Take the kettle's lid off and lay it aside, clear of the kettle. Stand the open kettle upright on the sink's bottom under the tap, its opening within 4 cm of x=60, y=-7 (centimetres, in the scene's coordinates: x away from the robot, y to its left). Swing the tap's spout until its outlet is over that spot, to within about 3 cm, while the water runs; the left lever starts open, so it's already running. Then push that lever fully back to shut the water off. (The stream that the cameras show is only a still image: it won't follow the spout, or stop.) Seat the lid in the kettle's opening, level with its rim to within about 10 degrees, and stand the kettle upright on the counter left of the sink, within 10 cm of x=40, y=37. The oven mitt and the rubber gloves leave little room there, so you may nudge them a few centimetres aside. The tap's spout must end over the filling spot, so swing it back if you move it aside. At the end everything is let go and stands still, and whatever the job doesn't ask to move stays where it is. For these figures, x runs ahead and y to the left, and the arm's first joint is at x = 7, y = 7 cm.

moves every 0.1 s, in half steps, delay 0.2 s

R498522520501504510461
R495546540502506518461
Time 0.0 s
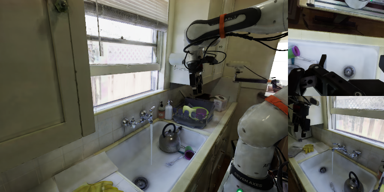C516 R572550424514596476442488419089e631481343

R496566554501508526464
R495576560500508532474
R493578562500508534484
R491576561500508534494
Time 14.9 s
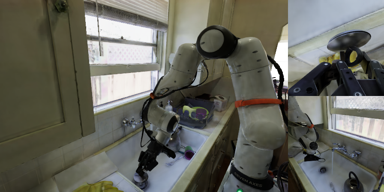C516 R495639378450567445557477421031e567489386

R516480401497460506490e508492487
R515490445496480502490e504496496
R513498473494494499490
R510500483494500499490
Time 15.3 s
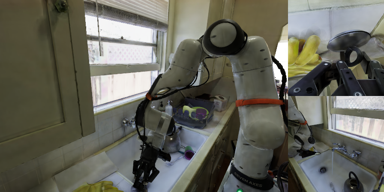C516 R496635361464567435577482439031e568487382

R508502485492500499490
R506500483492502497490
R504500480492502497490
R504500482492502497490
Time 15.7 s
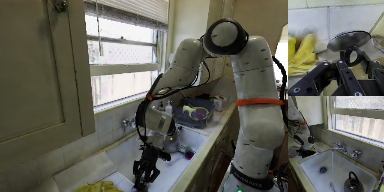C516 R497635361464567435578483440031e568487382

R502500486494502497490
R497498492494502497490
R495498493494502497490
R494500497
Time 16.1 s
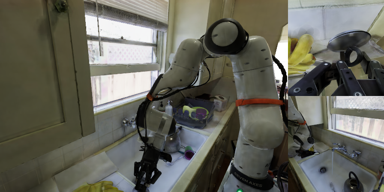C516 R498635359465566434578482440031e568487382

R494500499
R496502502
R496502502
R496502502
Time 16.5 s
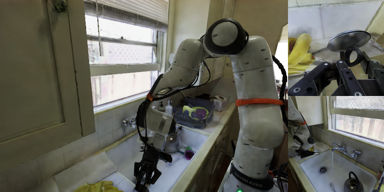C516 R498635358465565433577480440031e568487383

R496502502
R496502502
hold
hold
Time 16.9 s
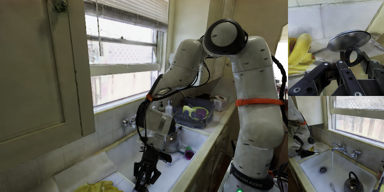C516 R497635359465565433577480440031e568487383

hold
hold
hold
R500518500
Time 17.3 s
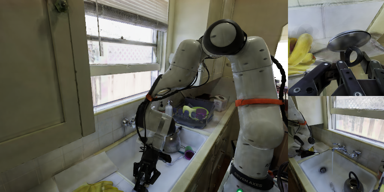C516 R497635358465565433578479440031e567488384

R498536498
R496554496
R494568497504500500490
R494560501
R492548503506502503490
R491536505506502503490
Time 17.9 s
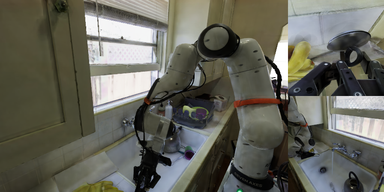C516 R497641357467565431577477441031e563491386

R491528507507502505490
R493520507507502505490
R495514507507502505490
R497512506507502505526
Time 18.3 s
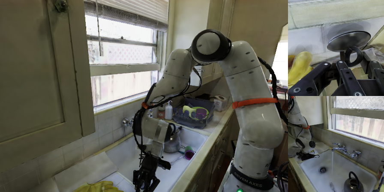C516 R497645357467564431577476441031e560494389

R497510506507502505526
R497510506507502505526
R500510504506500503519
R502508500504498500509
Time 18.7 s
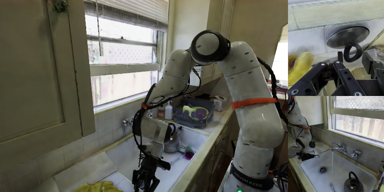C516 R496645358465565432577478440048e560494389

R502504500
R502502500
hold
hold
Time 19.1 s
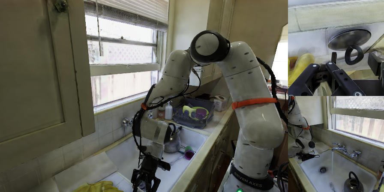C516 R496646358466566433577479440058e559494389

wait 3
R516470504
R533442510
R549414514
R565390516
R557406511
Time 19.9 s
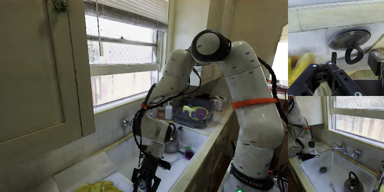C516 R497644359465566434578481440058e562492387

R546430503
R537456496
R529474491496500496500
R525482491495500495500
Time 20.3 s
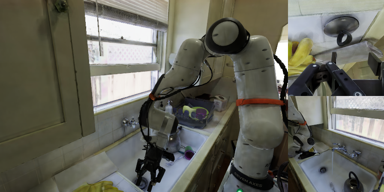C516 R501634362464567435578483439058e570485382

R517486494
R510490497
R502492500
R498496500
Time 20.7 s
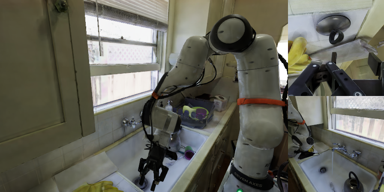C516 R505633361465566433577480440058e573484381

hold
hold
hold
hold
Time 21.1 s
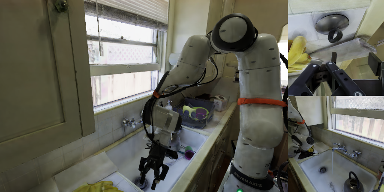C516 R505632361465566433577480440058e574483380

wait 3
R499504508e498502504
R501510522504500498500e499504510
R505516547509500495500e500506520
R509526580513502493500e500510534
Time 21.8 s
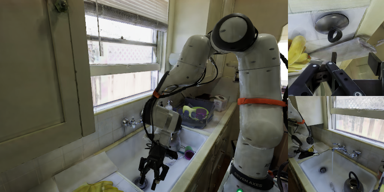C516 R505632361465566433577480440058e574483381

R511534612517504492500e501514546
R514540639521506492500e503520561
R517546661523506491500e507524575
R521550682525508491500e512530588
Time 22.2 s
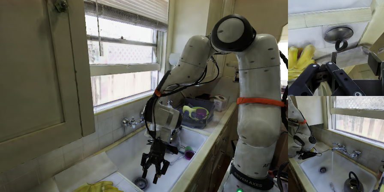C516 R508634375467572439576482438058e576484385

R527550701527508491500e521534597
R533548717531510494500e534538603
R539542730533512496500e548540604
R546534739534516500500e562540602
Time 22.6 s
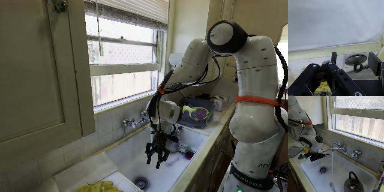C516 R515639404470583452573488433058e581486395

R555526746536518502500e577542598
R565516749540518505500e590542591
R574504746539520507500e601542582
R580492741541520509500e608542571
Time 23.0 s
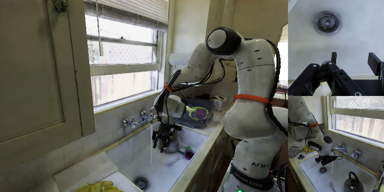C516 R527642442469591473568502426058e592489406

R588480730541522511500e612542558
R593472716541522511500e611540545
R596464697539522511500e609540535
R592460676537520510500e602538526
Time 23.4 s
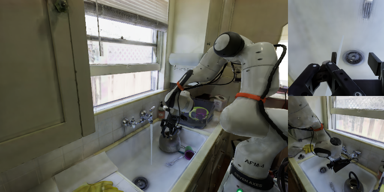C516 R544638478466594498559520422058e608493412

R583460651533518510500e592536519
R570464623529514511500e579534515
R551472595523510511500e563530513
R527484564515506510500e543526513
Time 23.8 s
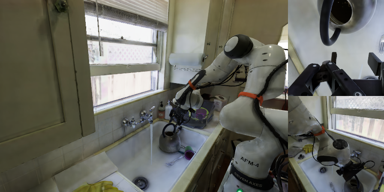C516 R562630502465592519552536422058e621495413

R503496539509502507500e526522515
R489504521505500507500
R482508514
R485508510
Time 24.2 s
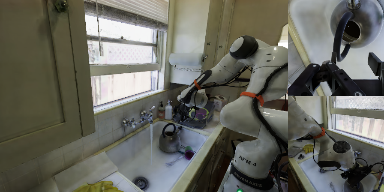C516 R567627509464590526549542423058e626497413

R487508511
R489510511
R491510511
R493508507
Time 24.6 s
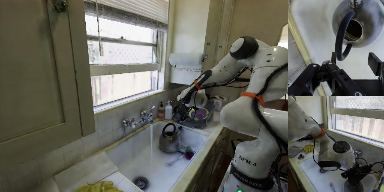C516 R566627509463589526548543424058e627497414

R495504505
hold
hold
hold
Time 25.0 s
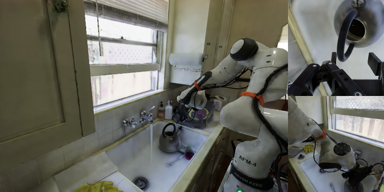C516 R565628510461588527547544423058e628499415

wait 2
R484518512498500498500
R468538528498502498500
R466544532
R462556536496504498500
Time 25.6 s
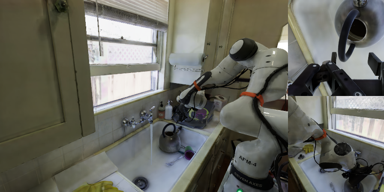C516 R563629511462589526548543423058e626500417

R466562536
R474566535
R478564532
R487552525
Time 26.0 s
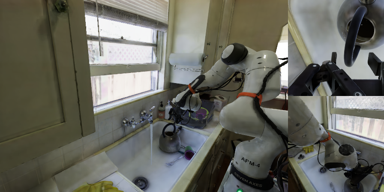C516 R557636515463589525548542423058e621505423

R494538519
R500522516
R505512513
R507506509500504500460
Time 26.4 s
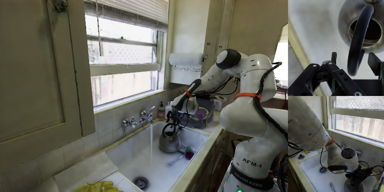C516 R555642517463589525547542422058e619510427

R505506507500504500460
R505506505500504500460
R504506504500502500460
R502506502500502500465
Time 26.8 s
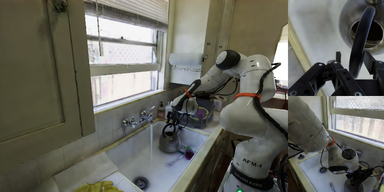C516 R555643518463589526547542422035e619511428

R500504502500500500475
R500502502500500500480
R500502502500500500480
R500502500500500500480
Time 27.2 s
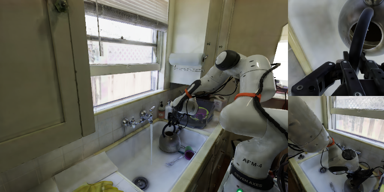C516 R555643518463589526546542422020e619511428

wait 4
R500482500
R500462500
R500442500
R500422500
R500424500
R502430496
R505444493
R505454489
R503458488
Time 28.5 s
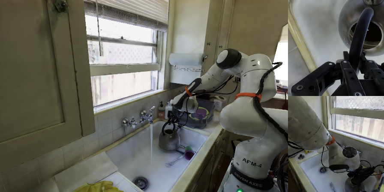C516 R555639520463589527546543422020e619509427

R503458488
R505460489
R505468491
R505480491
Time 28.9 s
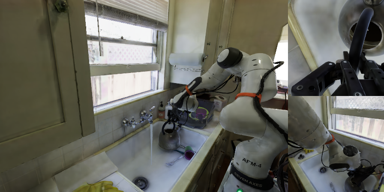C516 R555636519462589526546542422020e619507425

R503492492
hold
R498504502
R497504506
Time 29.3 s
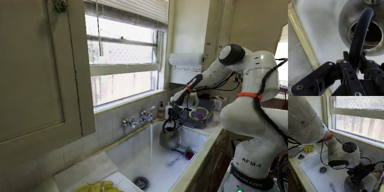C516 R556633517463589525546541422020e619504423

R499504508
R499504508
R499504508
R497504508
R497504508
R497504508
R478504485502490502490
R458506461502478502490
R441506439502468502490
R452504444502472500490
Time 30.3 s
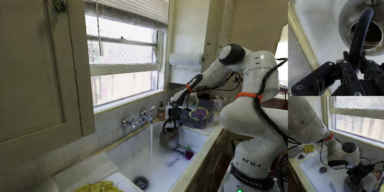C516 R554633516462589524548541422020e619504423

R455506436502470500490
R456504430502466500490
R449506421502462500490
R463504437502470500490
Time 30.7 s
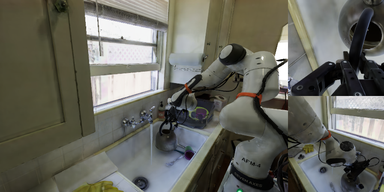C516 R545634508458589519556542429020e619505423

R460504433502468500490
R456504428502466500490
R447506419502460500490
R459504435500468500490
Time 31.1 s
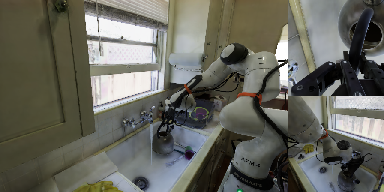C516 R538634500455588514565543437020e620505423

R458504433500468500490
R454504430502466500490
R447504421502460500490
R459504435502468500490
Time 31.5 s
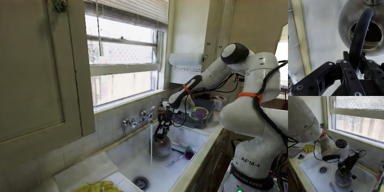C516 R531635491453588507573543447020e620505423

R461514437502470500490
R464522443502472500490
R464526445502472500490
R471522454500476500490
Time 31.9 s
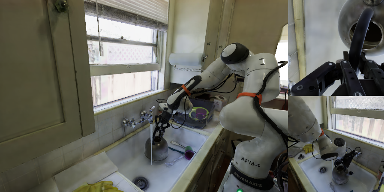C516 R524636483452588501579544457020e620506424

R481528470502482500490
R492532481502488498490
R499534490502490498490
R499532494504492498490
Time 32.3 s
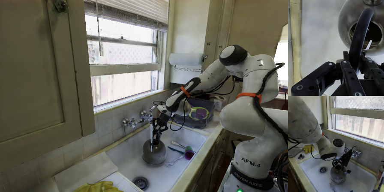C516 R521639478451587497581544461020e619508426

R494528499504492498490
R492524501506494501490
R490520501506494501490
R492518501506494501490
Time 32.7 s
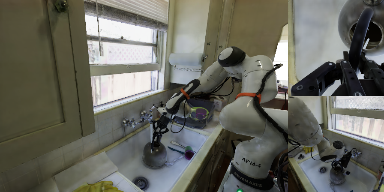C516 R522643477452588496582543462020e618510427

R492516501506494501490
R494516501506494501490
R494516501506492501490
R494516501506492501490
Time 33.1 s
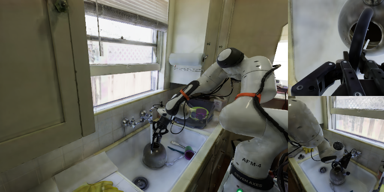C516 R522644477452588496582543461020e618511428

R492512501506494501490
R492510501504494500490
R492508499504494500528
R492508499504494500528
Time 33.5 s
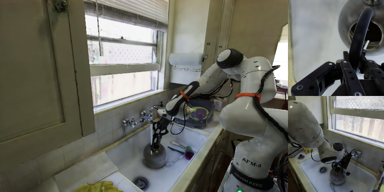C516 R522645477452588496582543462020e618512429

R492508497504494498528
R495510493502494498520
R499512490500496498510
R505512493
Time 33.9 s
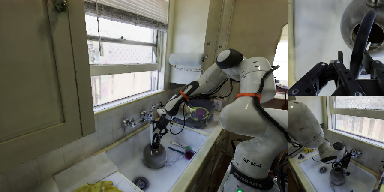C516 R520645478452588497582544464047e617512429

R506510497
R506508499
R502504498
hold
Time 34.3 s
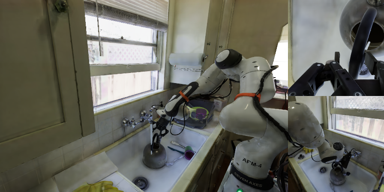C516 R521646477453588497583543465048e617512429

hold
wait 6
R522458501
R542420501
R552386486502514498460
